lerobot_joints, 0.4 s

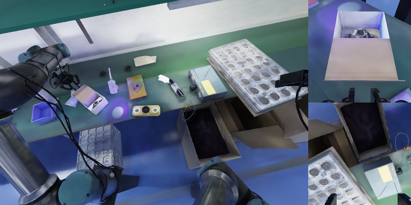R joints 44 -126 111 -95 -69 -41, 376 -370 404, 47 3 -88, 2 100 5, 88. L joints 119 -47 68 -82 -108 -29, 519 650 72, -25 -48 -84, -88 47 0, 26. Camera 77 -6 749, 49 14 -86, 14 -99 -8
{"right_j1.pos": 43.8, "right_j2.pos": -125.5, "right_j3.pos": 111.4, "right_j4.pos": -94.6, "right_j5.pos": -69.2, "right_j6.pos": -40.9, "right_grip.pos": 100, "left_j1.pos": 119.0, "left_j2.pos": -47.2, "left_j3.pos": 67.9, "left_j4.pos": -82.1, "left_j5.pos": -107.7, "left_j6.pos": -28.6, "left_grip.pos": 30}

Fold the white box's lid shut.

{"right_j1.pos": 43.8, "right_j2.pos": -125.5, "right_j3.pos": 111.4, "right_j4.pos": -94.6, "right_j5.pos": -69.2, "right_j6.pos": -40.9, "right_grip.pos": 100, "left_j1.pos": 117.7, "left_j2.pos": -51.6, "left_j3.pos": 72.6, "left_j4.pos": -83.5, "left_j5.pos": -107.9, "left_j6.pos": -30.0, "left_grip.pos": 30}
